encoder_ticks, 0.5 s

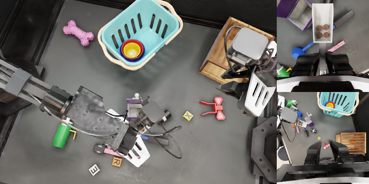R joints -15 -32 32 -1 60 0, 85 -179 251, 14 48 -86, 97 -26 1, 33. L joints -12 23 -5 1 74 -67, -93 23 105, 0 1 -100, -58 -81 -1, 15. Camera -115 -29 700, 28 8 -96, 24 -97 -1
1876,1688,2411,2032,2731,2051,33,1911,2309,1986,2059,2893,1291,15

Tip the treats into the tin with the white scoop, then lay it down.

1876,1688,2411,2032,2731,2051,34,1897,2275,2048,2059,2861,1050,0
